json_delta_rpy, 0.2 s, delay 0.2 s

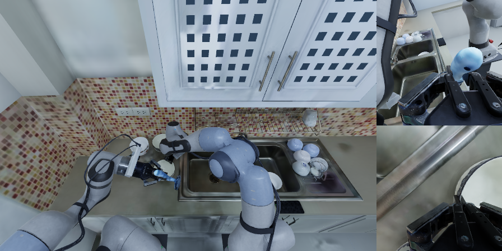R 500 157 69, -17 12 -98, -77 60 21, 5. L 263 146 332, -9 -93 -36, -97 16 -16, 25. Camera -103 11 1077, 69 1 -72, 0 -100 -2

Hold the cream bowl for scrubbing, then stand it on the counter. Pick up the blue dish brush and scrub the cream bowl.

{"right": {"position": {"x": -0.5, "y": -0.2, "z": 0.4}, "rotation": {"roll": -0.1, "pitch": 0.0, "yaw": 0.0}, "grip": 0.00}, "left": {"grip": 0.00}}
